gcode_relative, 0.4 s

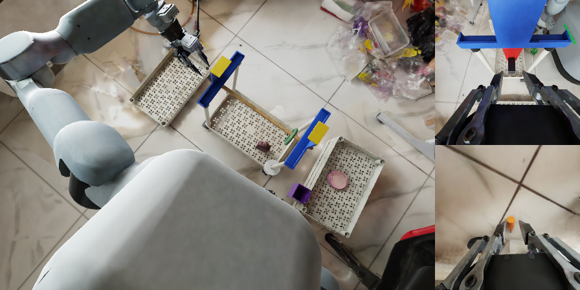R 161 -234 17, 14 -34 -93, 94 35 1, 31. L 410 271 359, -5 -69 -72, -100 8 0, 42. Camera 91 18 1181, 14 8 -99, 52 -85 0

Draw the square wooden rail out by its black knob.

T1 G91 G1 X-0.7 Y10.3 Z43.0 A1.8 B-0.1 C-0.8 S71.3
T2 G91 G1 X-0.4 Y-14.3 Z-20.1 A0.0 B-0.1 C0.2 S42.4
